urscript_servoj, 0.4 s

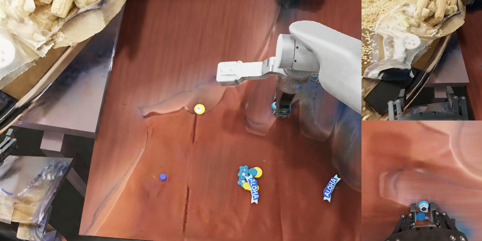R joints 70 35 -101 -63 22 40 53, 479 -248 14, -1 0 -100, 96 -27 -1, 24. L joints 4 15 -21 -116 13 54 -51, 464 314 201, 78 -23 -57, -29 -96 -1, 70. Camera 119 36 1151, 30 -6 -95, -19 -98 0
servoj([1.2303, 0.6162, -1.7682, -1.1033, 0.3839, 0.6898, 0.9305]) # right
rq_move(167) # right
servoj([0.0662, 0.2653, -0.3638, -2.0324, 0.2236, 0.9448, -0.8963]) # left
rq_move(0) # left

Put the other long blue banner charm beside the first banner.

servoj([1.2429, 0.6738, -1.7240, -1.2317, 0.4356, 0.8544, 0.8849]) # right
rq_move(144) # right
